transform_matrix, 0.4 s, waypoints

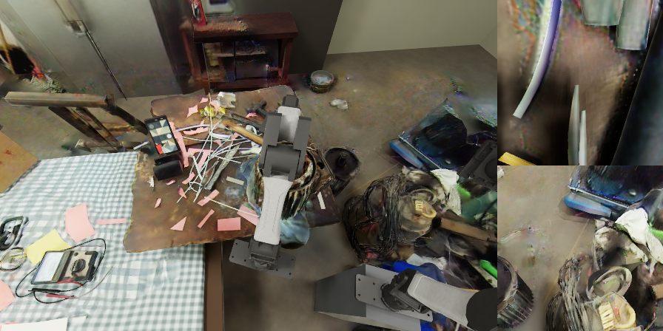R 319 -308 203, 70 -26 -66, -34 -94 1, 47. L 464 149 17, 37 -12 -92, 89 -24 39, 5. Camera -122 191 728, 51 15 -84, 27 -96 -1
right matrix: 0.625 -0.343 0.701 0.319 -0.224 -0.939 -0.260 -0.308 0.748 0.006 -0.664 0.203; gripper: 0.047
left matrix: 0.270 0.888 0.373 0.464 0.963 -0.242 -0.121 0.149 -0.017 0.392 -0.920 0.017; gripper: 0.005

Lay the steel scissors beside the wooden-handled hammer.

right matrix: 0.616 -0.357 0.702 0.310 -0.229 -0.934 -0.273 -0.308 0.753 0.007 -0.657 0.211; gripper: 0.046
left matrix: 0.265 0.889 0.373 0.462 0.964 -0.243 -0.104 0.150 -0.001 0.387 -0.922 0.016; gripper: 0.000
